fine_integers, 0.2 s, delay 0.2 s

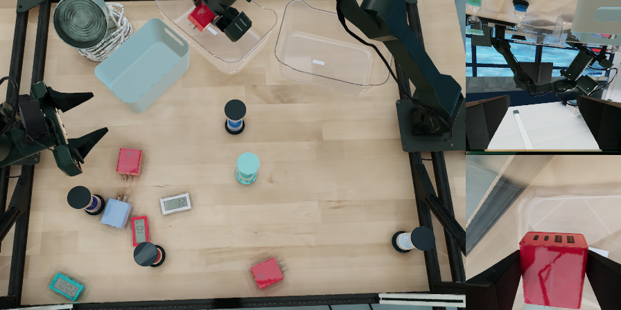R 293 31 48, 27 34 -90, -61 -66 -43, 50. L -10 242 173, 40 -91 -6, 91 40 -11, 80. Camera -308 -4 909, 27 -2 -96, -4 -100 1
29253,3052,4787,-25283,9760,-1875,4974,-999,24209,17303,8587,14945,-9638,7980

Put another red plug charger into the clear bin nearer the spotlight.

29234,3072,4799,-25287,9762,-1877,6185,-975,24206,17309,8577,14949,-9629,7980
